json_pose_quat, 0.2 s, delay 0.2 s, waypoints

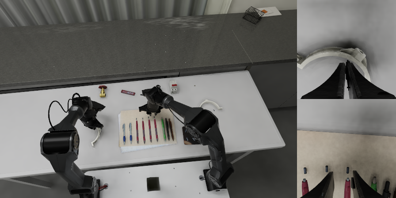R 344 -30 47, 3 1 -100, 6 -100 0, 19. L 292 286 46, -1 0 -100, -50 -86 0, 3. Camera -109 9 942, 52 -2 -85, -8 -100 -2
{"right": {"position": [0.344, -0.030, 0.047], "rotation": [0.002, -0.999, -0.032, -0.017], "gripper": 0.019}, "left": {"position": [0.292, 0.286, 0.046], "rotation": [0.001, 0.966, -0.260, -0.004], "gripper": 0.003}}

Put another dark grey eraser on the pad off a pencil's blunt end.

{"right": {"position": [0.345, -0.102, 0.053], "rotation": [0.006, -0.999, -0.040, -0.017]}, "left": {"position": [0.302, 0.245, 0.055], "rotation": [-0.001, 0.969, -0.245, 0.000], "gripper": 0.000}}
